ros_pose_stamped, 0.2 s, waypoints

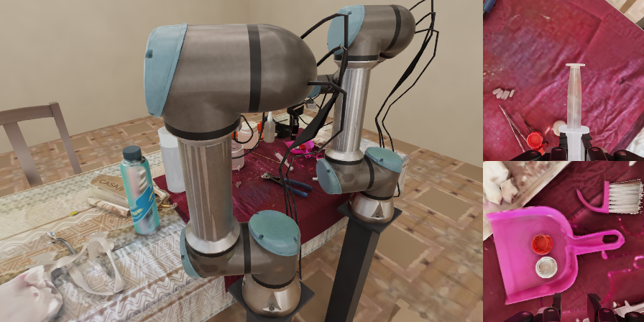R 470 -369 94, 0 0 -100, -74 68 0, 30. L 389 130 170, 0 0 -100, -56 83 0, 16. Camera -324 626 688, 66 -56 -50, -65 -76 0
right_pose: {position: {x: 0.4696, y: -0.3689, z: 0.0944}, orientation: {x: 0.403, y: -0.915, z: -0.001, w: 0.001}}
right_gripper: {position: 0.0301}
left_pose: {position: {x: 0.3894, y: 0.1297, z: 0.1697}, orientation: {x: 0.294, y: -0.956, z: 0.002, w: 0.003}}
left_gripper: {position: 0.0158}

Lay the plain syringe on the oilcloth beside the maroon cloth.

right_pose: {position: {x: 0.4695, y: -0.3688, z: 0.0942}, orientation: {x: 0.402, y: -0.916, z: -0.001, w: 0.001}}
right_gripper: {position: 0.0295}
left_pose: {position: {x: 0.3199, y: 0.1522, z: 0.2145}, orientation: {x: 0.416, y: -0.909, z: 0.002, w: 0.003}}
left_gripper: {position: 0.0003}
